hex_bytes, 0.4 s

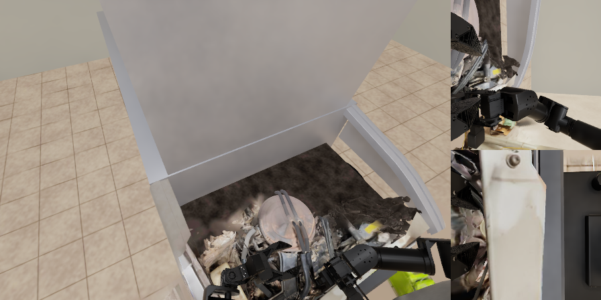R 438 1165 151, 1 100 0, -90 1 -44, 47. L 245 835 182, 94 17 31, 31 0 -95, 59. Camera 1758, 0 78 62, 100 0 0

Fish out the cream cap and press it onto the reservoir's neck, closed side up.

7FF8058328008008007CE800800800800800800592
